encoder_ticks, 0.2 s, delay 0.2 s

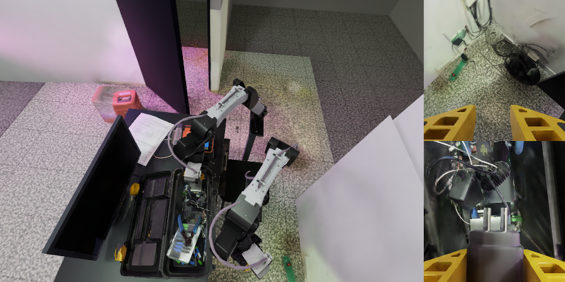R joints 55 126 123 -60 -14 -34, 272 226 165, 5 49 -87, 100 2 7, 38. L joints 63 72 62 -62 -37 -67, 27 502 191, -44 49 -75, 71 70 5, 26. Camera 154 534 985, 7 -51 -86, -99 -14 0
2670,3486,3442,1366,1894,1657,38,2760,2873,2752,1340,1624,1284,26

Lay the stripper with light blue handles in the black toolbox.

2675,3492,3430,1371,1904,1671,0,2864,2895,2743,1372,1625,1309,26
